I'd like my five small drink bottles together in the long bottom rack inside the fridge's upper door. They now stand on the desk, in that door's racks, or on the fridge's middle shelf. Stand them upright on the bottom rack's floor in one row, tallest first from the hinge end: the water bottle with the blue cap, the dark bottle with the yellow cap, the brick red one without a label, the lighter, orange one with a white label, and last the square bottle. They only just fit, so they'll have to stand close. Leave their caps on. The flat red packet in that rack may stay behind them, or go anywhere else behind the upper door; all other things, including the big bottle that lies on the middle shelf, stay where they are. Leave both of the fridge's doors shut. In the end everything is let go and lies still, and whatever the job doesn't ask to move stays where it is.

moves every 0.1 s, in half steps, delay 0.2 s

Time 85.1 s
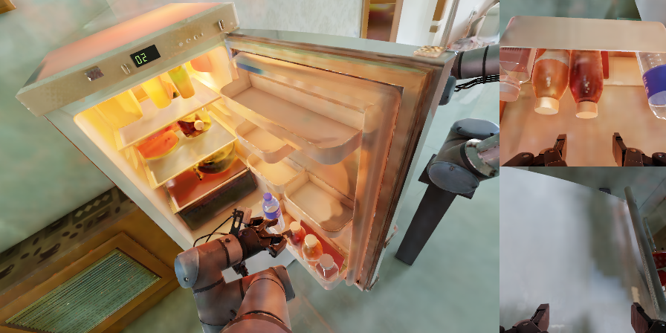C543 R541641375444553436575499434087 L485658345568550553438500579053

R493468736501588498500
R517462754500596500500
R519470705500578500500
R540464724501586503500
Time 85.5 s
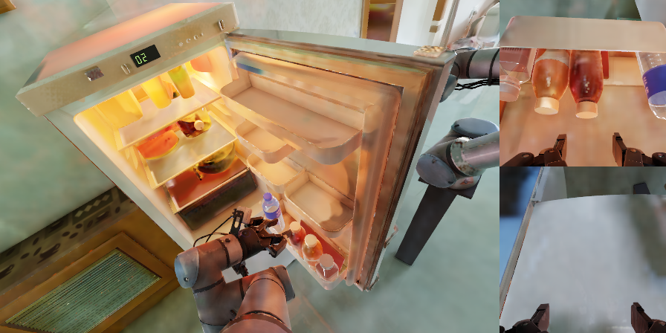C543 R537636406424555464543500410087 L485658345568550553438500579053

R560462728499590504500
R579458734500594507500
R594456727500594507500
R598458703502586508500
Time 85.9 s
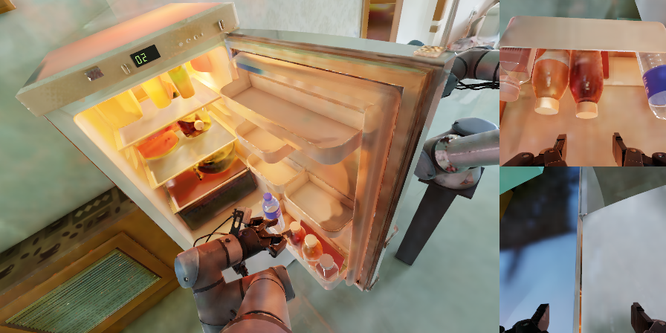C543 R541633430416554490512500401087 L485658345568550553438500579053

R591464664500572507500
R571474619501554506500
R548484574501536503500
R529492542501520503500
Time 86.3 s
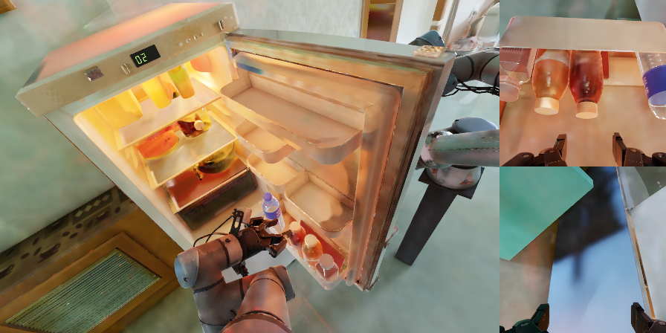C543 R553627457417551523473500404087 L485658345568550553438500579053

R515496520500510500500
R508498510
R504500505
hold
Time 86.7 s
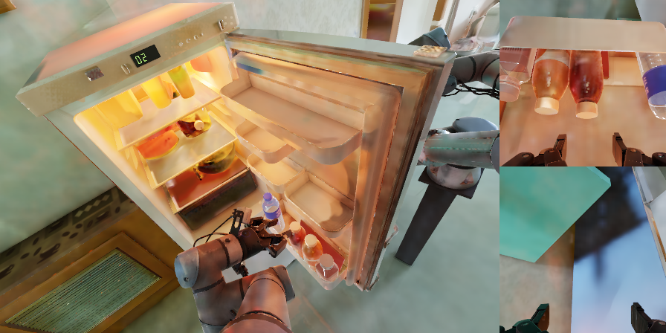C543 R556626462419550530465500406087 L485658345568550553438500579053

hold
hold
hold
hold
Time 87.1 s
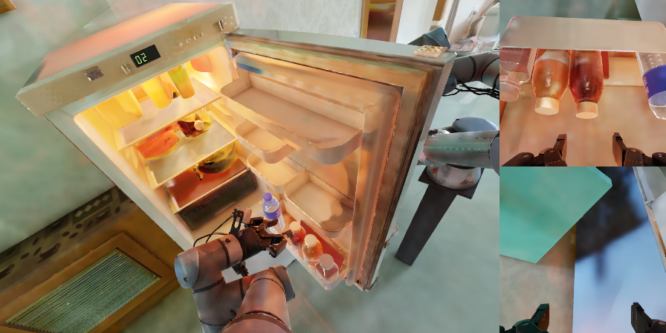C543 R557626463419550531465500406087 L485658345568550553438500579053

hold
R499500504
R502502521500502500500
R507506546
R513512577502506501500
R518522607502508501500
R525534636502510501500
R531548657500510500500
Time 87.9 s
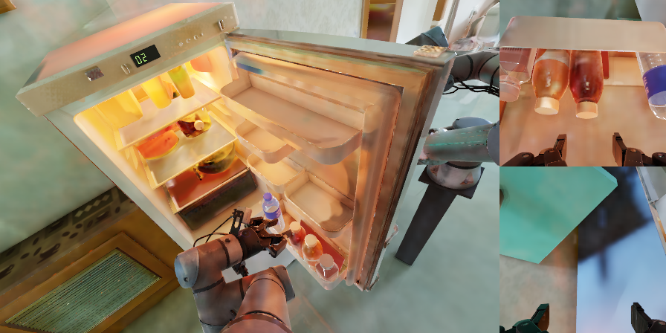C543 R557627468420551531464500407087 L485658345568550553438500579053

R539566673500512500500
R545584681500512500500
R550604682500514500500
R553620677500514500500
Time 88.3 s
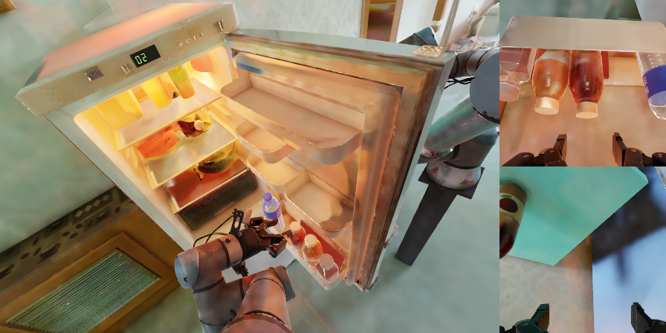C543 R562633488421550535459500409087 L485658345568550553438500579053

R555634667500514500500
R555642649500512500500
R553644631500512500500
R549638609500510500500
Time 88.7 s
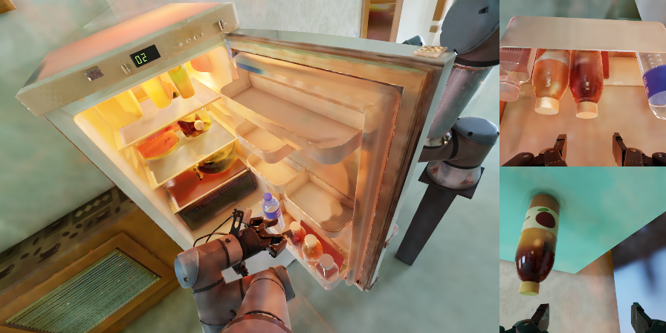C543 R567645507423550539455500411087 L485658345568550553438500579053

R545626587502510501500
R535606565502508501500
R525580544502506501500
R516552526
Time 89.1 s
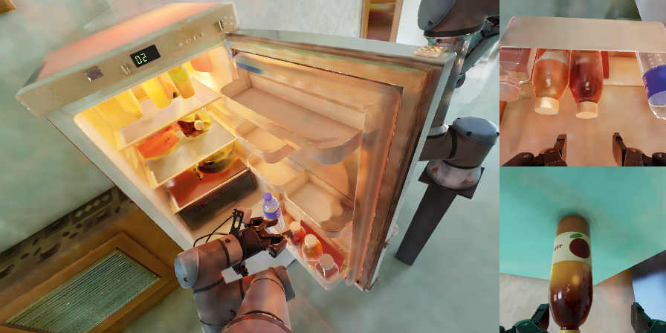C543 R574664523425550543450500413087 L485658345568550553438500579053

R510528514
R505514506
R502506504
hold
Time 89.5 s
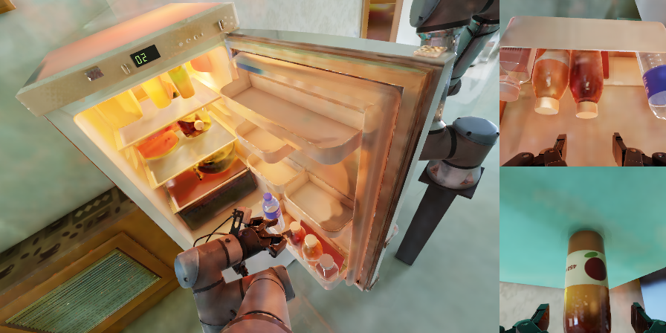C543 R576670526426550544449500414087 L485658345568550553438500579053

hold
hold
hold
hold
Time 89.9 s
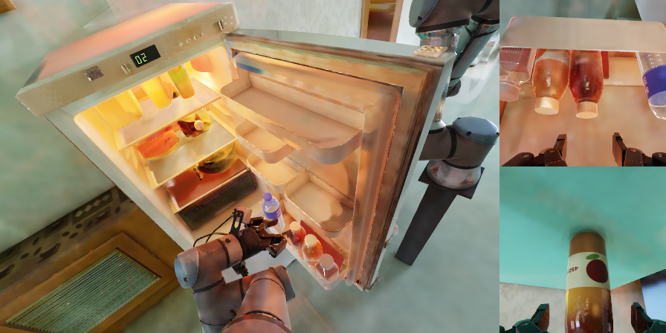C543 R576670526426550544449500414087 L485658345568550553438500579053

R491504503
R482510509
R478512511
R473516515
R469520517
R471518517
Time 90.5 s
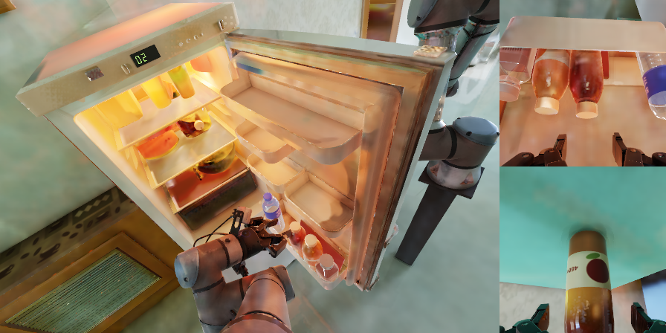C543 R574671527425550545449500414087 L485658345568550553438500579053

R469520517
R468520519
R470518516
R469520517
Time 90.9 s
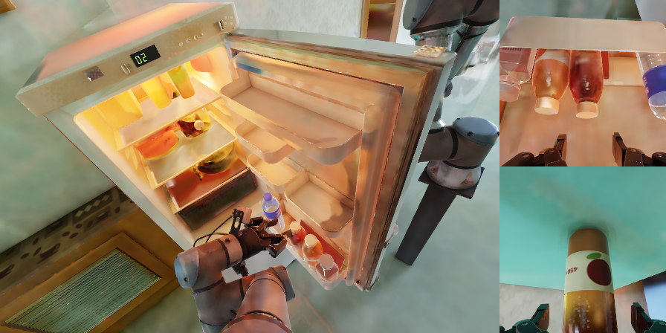C543 R571673529425550545449500414087 L485658345568550553438500579053

R466522518
R470520516
R469520517
R468520519
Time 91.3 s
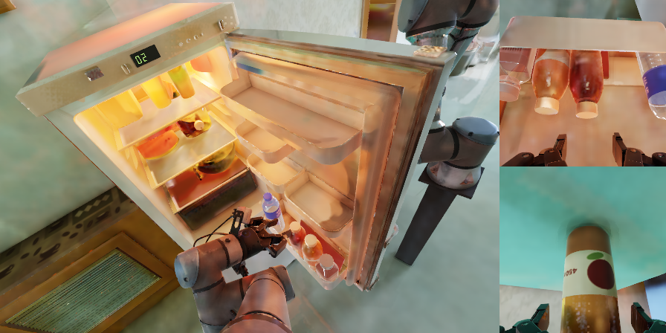C543 R567676532425550545449500414087 L485658345568550553438500579053

R470518518
R474516514
R478514511
R485510507
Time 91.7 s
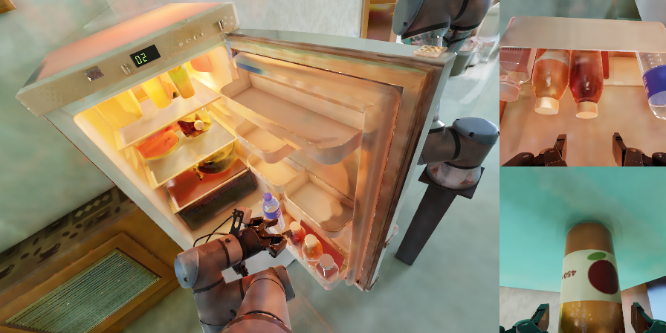C543 R563678534425550545449500414087 L485658345568550553438500579053

R489508505
R493506503498500499460
R496504502498500499460
R497502501498500499460
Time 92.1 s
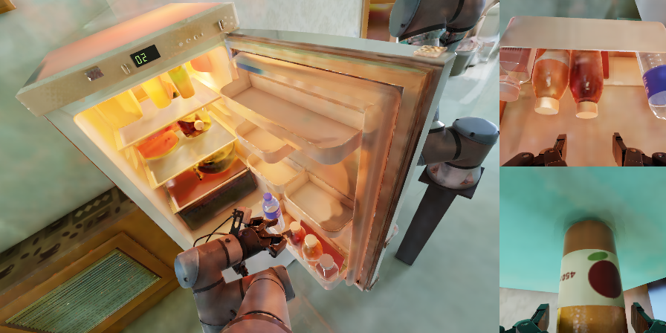C543 R561679535425550545449500414087 L485658345568550553438500579053

hold
R498500499500500500460
R500500500500500500460
R500500500500500500460
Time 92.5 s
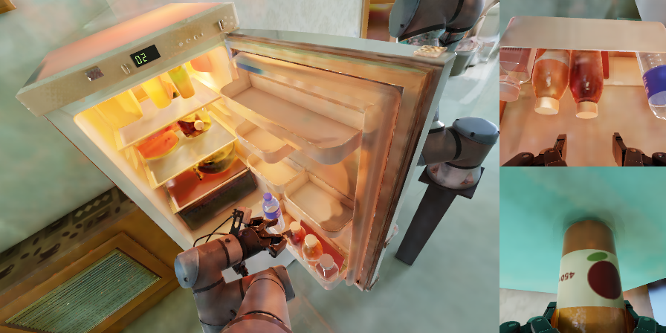C543 R561679535426550544449500414070 L485658345568550553438500579053

R500500500500500500460
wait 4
R501472498
R501444498
R504412491
R506388485
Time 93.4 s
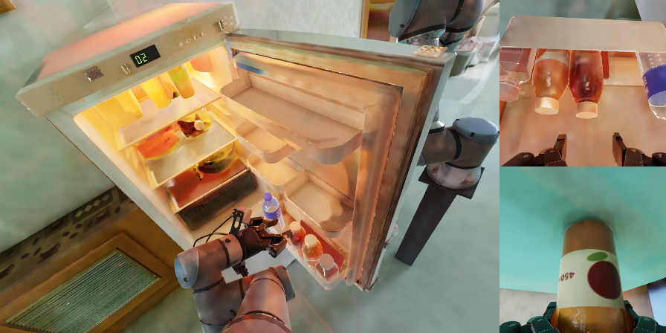C543 R561678535426550544449499414070 L485658345568550553438500579053

R512370465500498500490
R518358449500496500490
R523350431
R527344422502494501490
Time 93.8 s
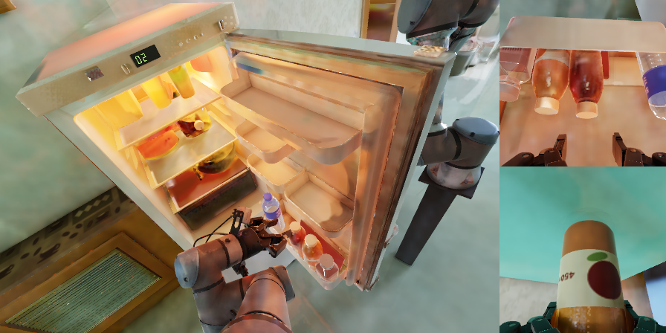C543 R562664533426550544449499414070 L485658345568550553438500579053

R530340414502494501490
R523378431502494501490
R523378428502494501490
R524374427500494500490
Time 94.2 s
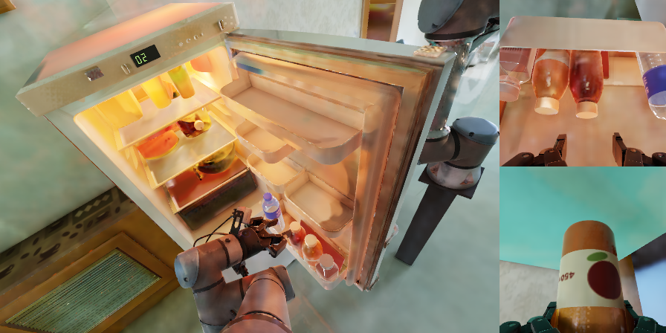C543 R565646524425550542451499413070 L485658345568550553438500579053

R527362419500494500490
R530350414500494500490
R531340412503494499490
R523376431
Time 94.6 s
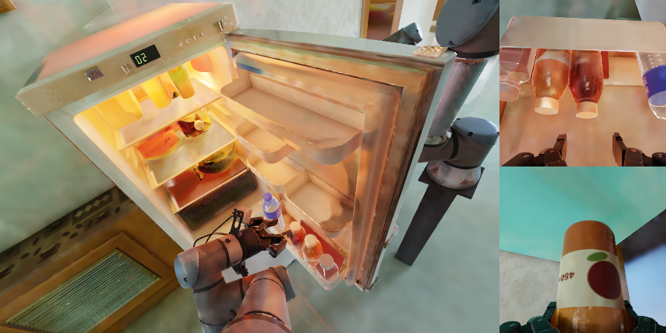C543 R568631515424551540453499412070 L485658345568550553438500579053

R521374430502494501490
R523372428502494501490
R518398442
R512426457
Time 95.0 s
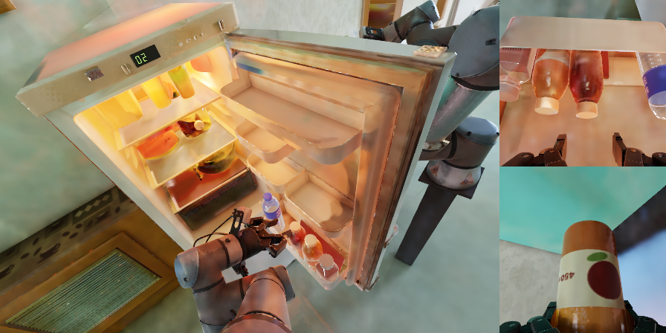C543 R571615506423550538455499411070 L485658345568550553438500579053

R508454474
R503476488
R502486494
R499492497
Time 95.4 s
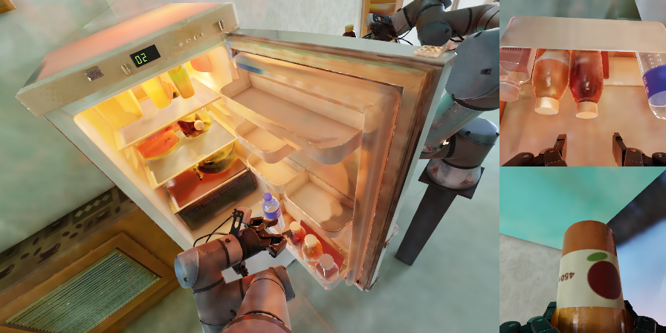C543 R573607502422550537456499410070 L485658345568550553438500579053

R501494498
hold
hold
hold
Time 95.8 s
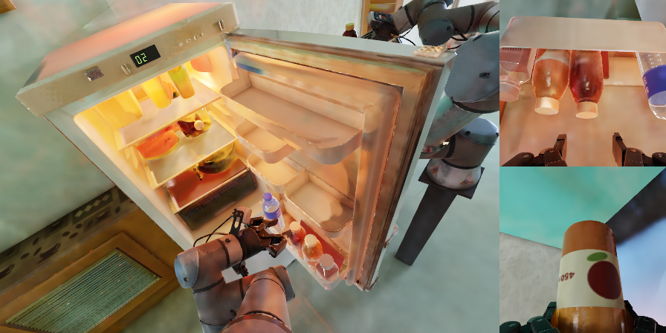C543 R573606501422550538456500410070 L485658345568550553438500579053

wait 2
L501496496
L506486487500502500500
L512468472500504500500
L522450454500508500500
L531432434500510500500
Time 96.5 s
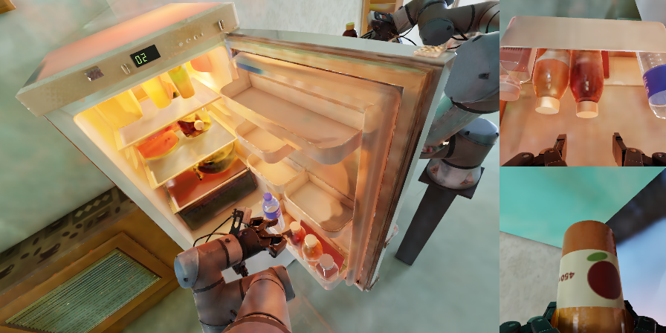C543 R573606501422550538456500410070 L485658345568550553439500579053

L540420411500512500500
L547412389500514500500
L553412369500514500500
L558418353500516500500
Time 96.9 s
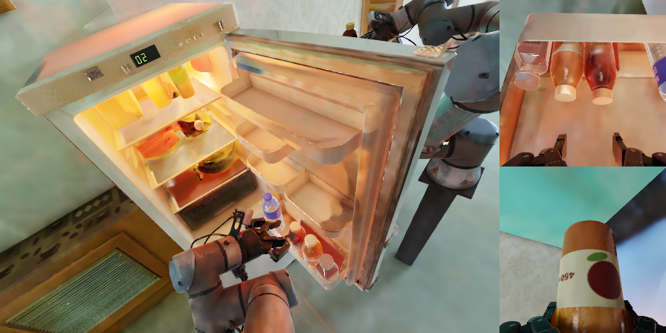C543 R573606501422550538456500410070 L488650338570550550441500581053

L559428339500516500500
L559442332500518500500
L557460328500518500500
L552476332500518500500
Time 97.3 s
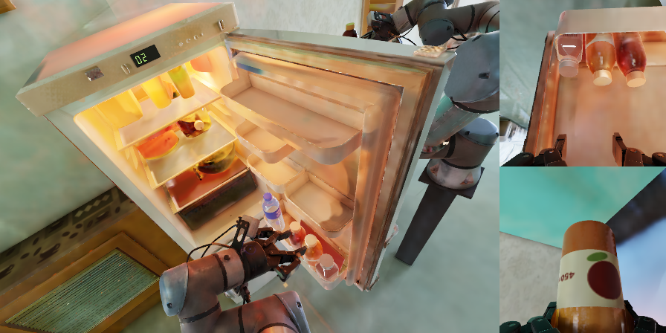C543 R573606501422550538456500410070 L495640321573550546447500585053

L548490341501516498500
L542502357501514498500
L536508377501512498500
L529512401500510500500
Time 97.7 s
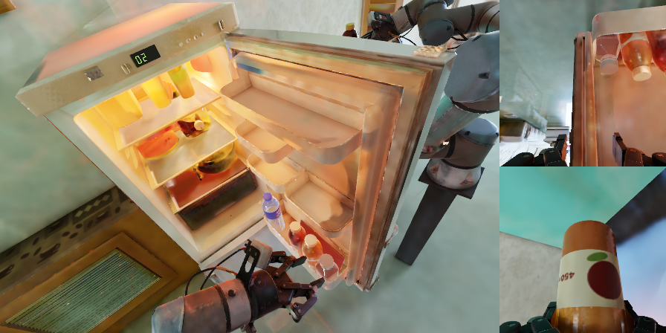C543 R573606501422550538456500410070 L502636298577550540454500589053

L521512427500508500500
L513510453
L506506473
L505504486
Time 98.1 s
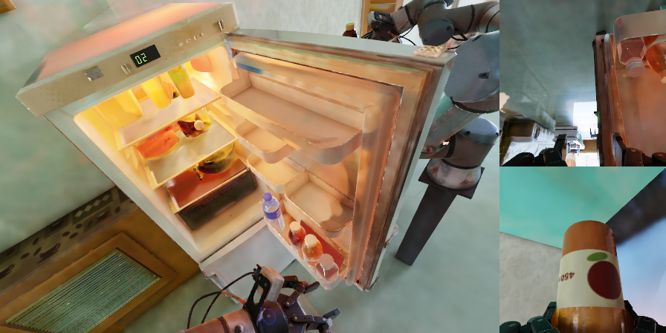C543 R573606501422550538456500410070 L505637287578550537457500590053

L503502492
hold
hold
hold
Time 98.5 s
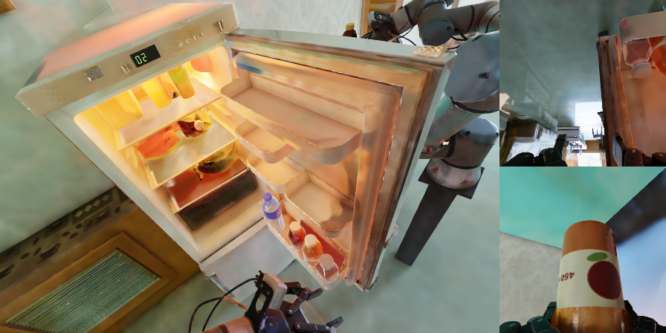C543 R573606501422550538456500410070 L506637286578550537458500591053

hold
R495496494
R484482474
R469464442498496499490
R453442399499494497490
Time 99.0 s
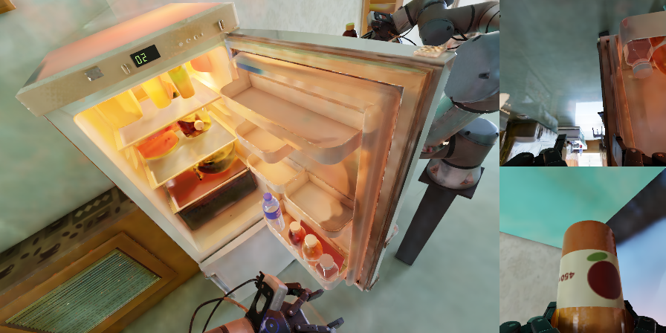C543 R573606501422550538456500410070 L506637285579550536458500591053

R437422352499492497490
R425406303499490497490
R418400252499488497490
R436422296499490497490
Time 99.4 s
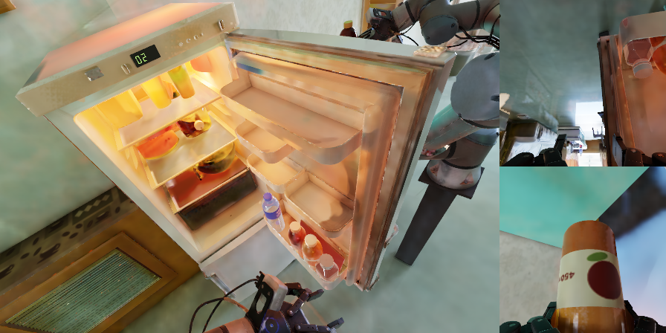C543 R568600490421550536458500409070 L506637285579550536458500591053

R442426259499490497490
R452434220499488497490
R466450270499490497490
R474460223499488497490
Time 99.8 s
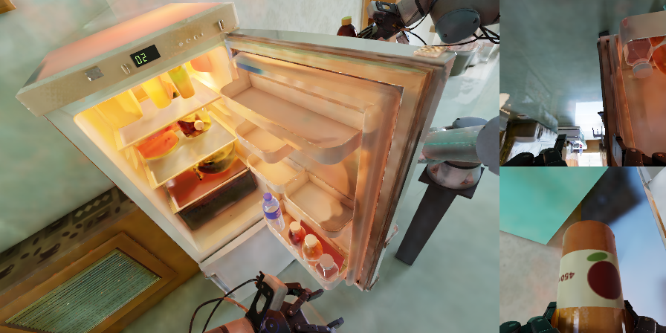C543 R559589463420551532463500407070 L506637285579550536458500591053

R486476294500492500490
R498486241500490500490
R517504196500490500490
R519508246500492500490
